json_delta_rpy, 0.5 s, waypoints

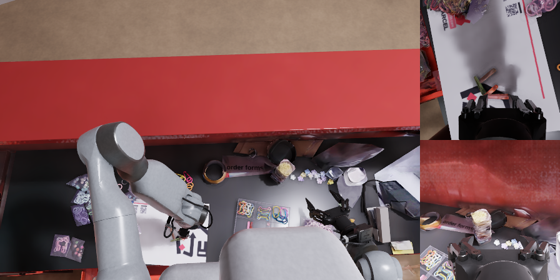R 295 -333 206, 78 21 -59, 26 -97 0, 89. L 223 133 22, -10 15 -98, 94 -31 -14, 43. Camera 71 50 1271, 38 -2 -92, -4 -100 0

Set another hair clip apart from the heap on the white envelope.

{"left": {"position": {"x": 15.5, "y": -15.7, "z": 30.8}, "rotation": {"roll": -4.2, "pitch": -1.4, "yaw": 28.4}, "grip": 0.36}}
